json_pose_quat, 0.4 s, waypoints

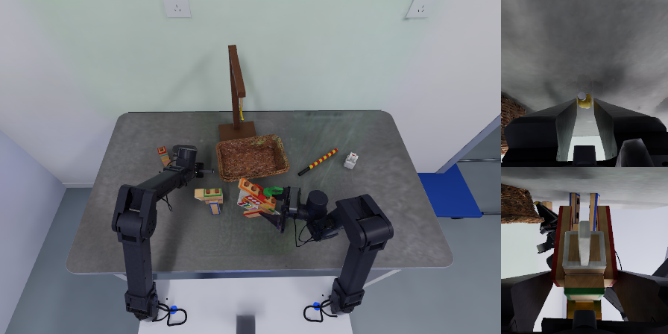R 308 -70 110, 23 97 -3, -97 23 -5, 63. L 522 199 31, 63 -5 -77, 10 99 1, 16. Camera -92 -8 955, 56 -2 -83, -3 -100 1
{"right": {"position": [0.308, -0.070, 0.110], "rotation": [0.557, -0.460, 0.553, 0.415], "gripper": 0.063}, "left": {"position": [0.522, 0.199, 0.031], "rotation": [0.336, 0.049, 0.940, -0.011], "gripper": 0.016}}

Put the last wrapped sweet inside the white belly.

{"right": {"gripper": 0.022}, "left": {"position": [0.489, 0.143, 0.096], "rotation": [0.278, 0.279, 0.917, -0.063], "gripper": 0.000}}
